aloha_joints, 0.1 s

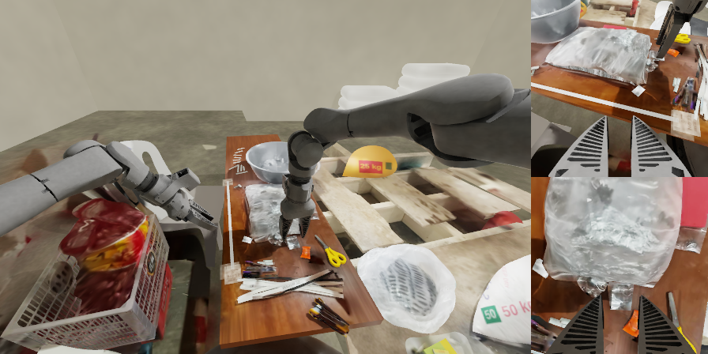R joints 49 -14 -124 -60 161 -57 -42, 546 -75 38, 3 1 -100, 25 -97 0, 59. L joints 6 64 45 -99 -27 43 -59, 564 203 85, 24 -52 -82, -91 -42 0, 39. Base. Camera 37 24 601, 84 -1 -54, -1 -100 0
[0.103, 1.119, 0.790, -1.732, -0.479, 0.756, -1.023, 0.32, 0.850, -0.248, -2.168, -1.042, 2.814, -0.987, -0.732, 0.49, 0.000, 0.000, 0.000]

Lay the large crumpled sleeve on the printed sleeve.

[0.103, 1.119, 0.790, -1.732, -0.479, 0.756, -1.023, 0.34, 0.842, -0.241, -2.168, -1.017, 2.800, -1.005, -0.718, 0.45, 0.000, 0.000, -0.001]
